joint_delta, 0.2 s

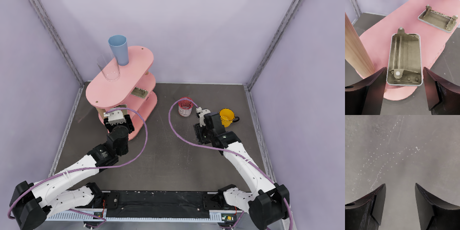R joints 22 69 54 -37 2 0, 283 -200 143, 58 21 -79, 35 -94 1, 45. L joints -45 61 42 4 -56 -14, 316 188 246, 97 21 -15, 22 -98 3, 54. Camera -108 -36 973, 53 -1 -85, 1 -100 2

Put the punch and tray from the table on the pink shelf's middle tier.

R500500500500500500501 L519513468529527515486
